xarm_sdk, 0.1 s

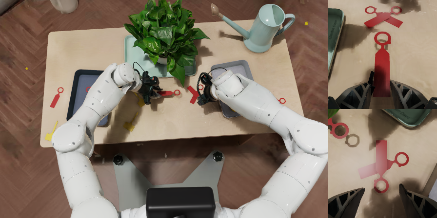R 493 -154 73, 23 21 -95, 65 -76 -2, 46. L 522 53 48, 3 -58 -81, -100 -6 1, 22. Camera 74 30 1177, 31 0 -95, -1 -100 0
right.set_servo_cartesian([492.9, -153.6, 72.6, -178.9, -18.2, 39.9])
right.set_gripper_position(478)
left.set_servo_cartesian([522.2, 52.5, 48.5, 179.2, -35.5, -86.0])
left.set_gripper_position(227)

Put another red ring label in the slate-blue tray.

right.set_servo_cartesian([495.4, -155.3, 74.8, -179.5, -18.2, 40.1])
right.set_gripper_position(491)
left.set_servo_cartesian([518.9, 49.6, 58.6, 179.7, -36.0, -86.9])
left.set_gripper_position(95)
